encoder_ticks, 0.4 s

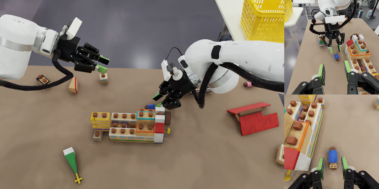R joints -14 31 36 -110 40 135 -112, 562 -68 41, -14 70 -70, 98 18 -1, 42. L joints 1 19 -7 -105 -69 105 114, 603 127 196, -7 -91 -40, -99 1 16, 45. Camera 12 -32 778, 62 3 -78, 4 -100 0
1894,2403,2452,797,2507,3585,776,42,2062,2269,1966,857,1265,3244,3340,45

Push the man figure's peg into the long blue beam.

1910,2425,2454,801,2508,3611,775,42,2062,2269,1966,857,1265,3244,3340,44
